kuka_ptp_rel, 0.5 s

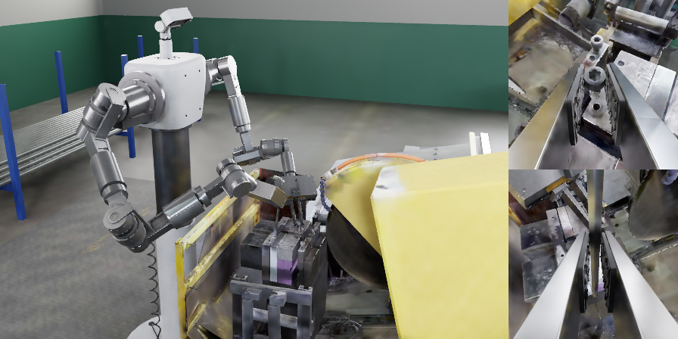R joints 145 -53 -128 -96 89 73 -28, 476 -165 174, 23 75 -62, 95 -32 -3, 8. L joints -107 -94 147 -100 -12 61 -1, 514 -40 61, 38 -67 -64, -87 -49 1, 14. Camera 958 -1669 868, -33 88 -34, 94 35 0

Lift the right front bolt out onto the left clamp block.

R: PTP_REL {A1 4.80, A2 -5.75, A3 1.22, A4 -13.81, A5 -22.73, A6 20.92, A7 44.16}
R: GRIP(0.0)
L: PTP_REL {A1 -9.64, A2 -3.54, A3 -2.44, A4 -1.42, A5 -12.87, A6 27.97, A7 -15.07}
L: GRIP(0.0)
